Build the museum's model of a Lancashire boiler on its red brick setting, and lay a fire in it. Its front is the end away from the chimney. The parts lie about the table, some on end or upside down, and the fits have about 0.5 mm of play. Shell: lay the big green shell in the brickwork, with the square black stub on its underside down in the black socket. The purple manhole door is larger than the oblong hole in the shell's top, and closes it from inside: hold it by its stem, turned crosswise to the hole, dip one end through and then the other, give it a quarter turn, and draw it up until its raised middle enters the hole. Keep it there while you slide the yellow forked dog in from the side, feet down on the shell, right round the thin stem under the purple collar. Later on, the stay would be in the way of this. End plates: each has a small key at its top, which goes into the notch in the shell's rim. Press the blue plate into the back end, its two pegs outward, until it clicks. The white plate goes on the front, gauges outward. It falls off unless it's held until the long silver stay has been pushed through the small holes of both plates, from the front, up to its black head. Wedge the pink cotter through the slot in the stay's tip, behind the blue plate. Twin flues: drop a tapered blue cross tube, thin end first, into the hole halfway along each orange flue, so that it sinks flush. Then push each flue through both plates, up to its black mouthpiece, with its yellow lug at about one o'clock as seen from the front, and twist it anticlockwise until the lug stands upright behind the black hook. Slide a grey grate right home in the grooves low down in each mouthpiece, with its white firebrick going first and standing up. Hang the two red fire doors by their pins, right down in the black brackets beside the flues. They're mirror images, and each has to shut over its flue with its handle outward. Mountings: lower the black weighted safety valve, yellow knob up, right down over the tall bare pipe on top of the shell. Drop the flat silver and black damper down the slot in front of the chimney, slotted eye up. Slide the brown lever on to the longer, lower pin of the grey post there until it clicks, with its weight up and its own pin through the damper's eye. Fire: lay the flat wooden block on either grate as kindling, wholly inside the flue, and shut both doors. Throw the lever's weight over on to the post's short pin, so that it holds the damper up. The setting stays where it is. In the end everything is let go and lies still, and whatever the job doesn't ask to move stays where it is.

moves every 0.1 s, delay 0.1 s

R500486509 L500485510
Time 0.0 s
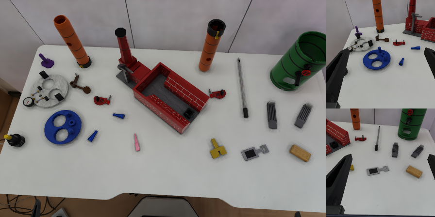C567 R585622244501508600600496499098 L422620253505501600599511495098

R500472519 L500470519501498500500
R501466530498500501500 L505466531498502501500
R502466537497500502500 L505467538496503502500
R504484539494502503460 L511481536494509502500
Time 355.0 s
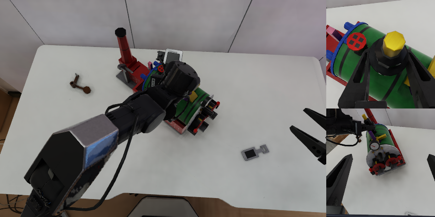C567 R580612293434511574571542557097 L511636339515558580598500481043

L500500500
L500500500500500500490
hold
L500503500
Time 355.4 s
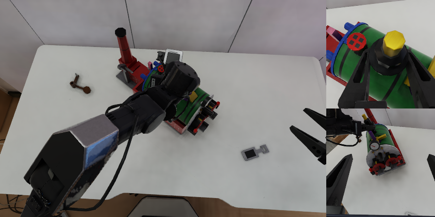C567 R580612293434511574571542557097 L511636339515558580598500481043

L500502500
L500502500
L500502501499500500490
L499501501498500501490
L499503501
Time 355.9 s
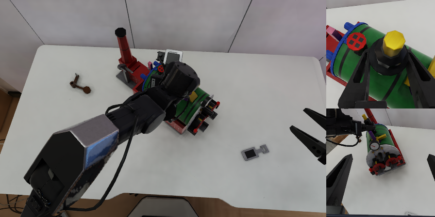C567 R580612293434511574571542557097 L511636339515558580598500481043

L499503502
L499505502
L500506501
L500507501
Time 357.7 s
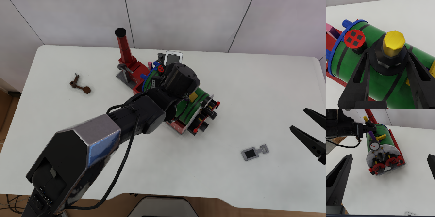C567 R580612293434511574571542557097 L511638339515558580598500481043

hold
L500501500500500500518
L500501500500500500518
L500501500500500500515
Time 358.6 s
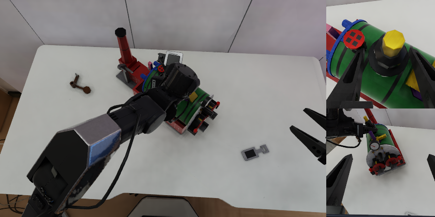C567 R580612293434511574571542557097 L511638339515558580598500481059

R499511499487505507465 L496482476
R499509499490504505479 L498480479
R497509498490504505500 L498480481
R498514498485506507500 L494485481500501499500
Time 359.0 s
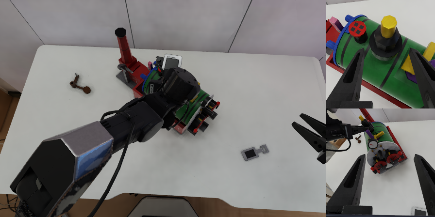C567 R581614294438515577571553547063 L509633333516558580598500481059

R497516497483506507500 L488486478498505498539
R497515498483507507500 L484482478498508496539
R497512498485506506500 L475481480498510494525
R497511498487505505500 L468483482498511493507
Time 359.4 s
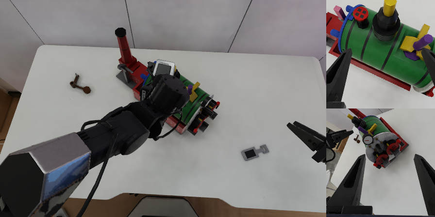C567 R581621293444527578568569525063 L506629324525561575596495472094

R498509499490504504500 L470487486499509495500
R498509499490504504500 L470488486501509494500
R499511499487505504500 L469488484501512493500
R498509499489504503500 L469491487501508495500
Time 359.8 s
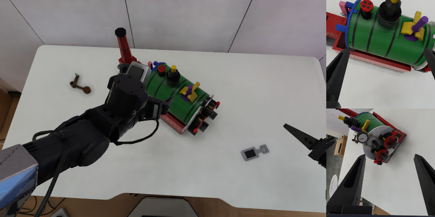C567 R581625292447535577565576511063 L497625319541559570590487458097

R498509500490504503500 L469489490503508494500
R498511499488505503500 L468490487504511493500
R498510499489504503500 L468493490504507494500
R498511499487505503500 L474493492505505495500
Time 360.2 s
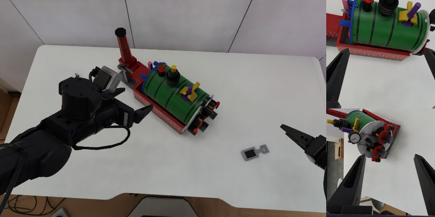C567 R581629292451546574560579491063 L485621313559552562579479442097

R498514499484507503500 L478495493506506496500
R497517499483507503500 L476495493506505496500
R497517499483507503500 L476494493506505496500
R498518499482507502500 L477494493506505497500
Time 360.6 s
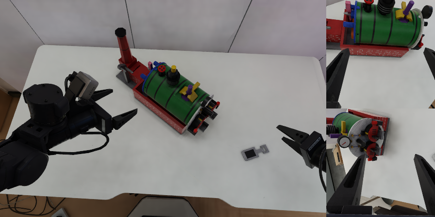C567 R581635291456559568554578468063 L477619310568543559571478433097

R498517499482507501500 L477494493507504497500
R498518499482507500500 L477495493508504497500
R497518498482507500500 L477495493508504497500
R497518498482507499500 L478496494508504497500
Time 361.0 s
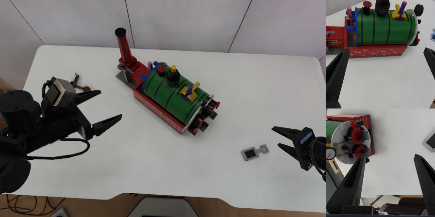C567 R581642290462574556547567443063 L469617306575534556564482425097

R498519498483507497500 L478495494508504498500
R497519499483507496500 L478496493508503498500
R497520498482507496500 L479495494509503498500
R497520498483507495500 L480496494509503499500
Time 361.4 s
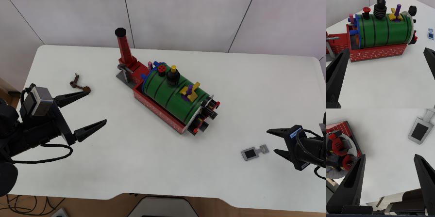C567 R581649289471587540541549423063 L461615304581524553557488419097

R498520498483507494500 L480497494508502499500
R497521498483506493500 L480497494508502499500
R497522499484506492500 L480498494509503500500
R497523498485506490500 L486500498505501500500
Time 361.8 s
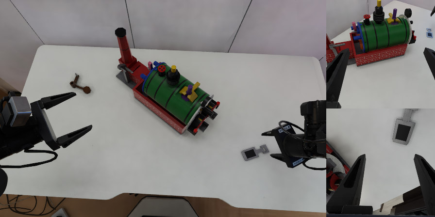C567 R581657288482596521534526410063 L454612300585515551552498415097

R498521498486505490500 L493501501
R497515498491502494500 L498501501
R498513500495501496500
R499512499496501496500
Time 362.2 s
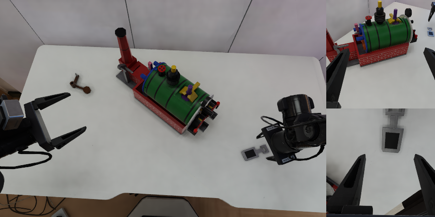C567 R581664288493600507530509405063 L452612300585514551551500414097

R498511499496501497500
R498510499497501498500
R499509499497500498500
R499509499497500498500
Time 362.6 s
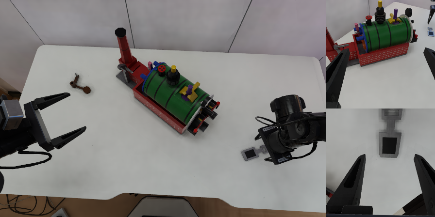C567 R581667287497600503529503404063 L452612300585514551552500414097

R498509500498501498500
R498507500
R499504500
R499502500
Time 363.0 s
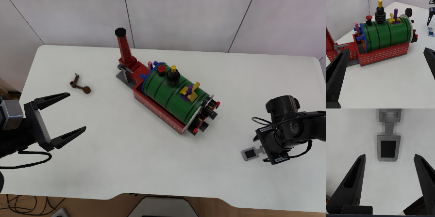C567 R580670287499600500528501404063 L452612300585514551552500414097

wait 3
R500510499499500499500
R500516499
R500514497
R500512497
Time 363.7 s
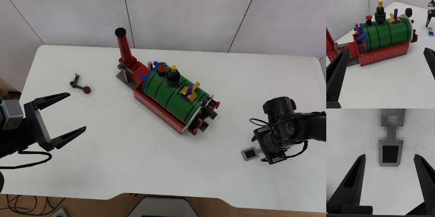C567 R580673288499600500528500404063 L452612300585514551552500414097

R500511499
R500511498
R500509498
R499506498
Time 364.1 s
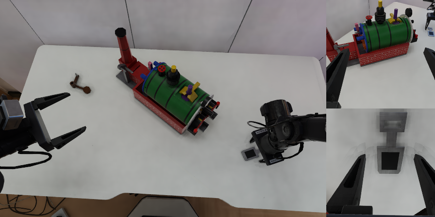C567 R580677288499600500528500404063 L452612300585514551552500414097

R499506499
R500507499
R500508498
R500506498
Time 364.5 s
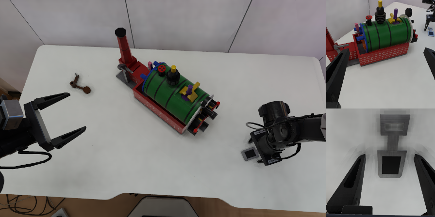C567 R580679288499600500528500404063 L452612300585514551552500414097

R500503498499500500460
R500501499500500500460
R500501499500500500460
R500501499500500500466
